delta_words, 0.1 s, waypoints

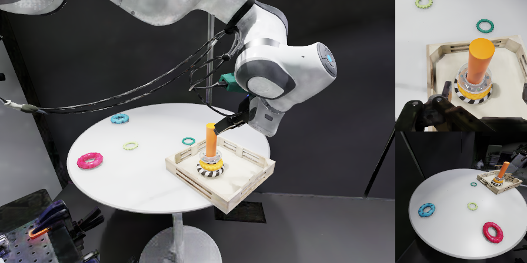R 92 314 594, -41 71 57, 81 0 59, 88. Camera 529, 0 48 88, 100 -1 0

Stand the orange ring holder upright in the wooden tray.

R left 2 down 1 near 1 tipaway 0 open 1
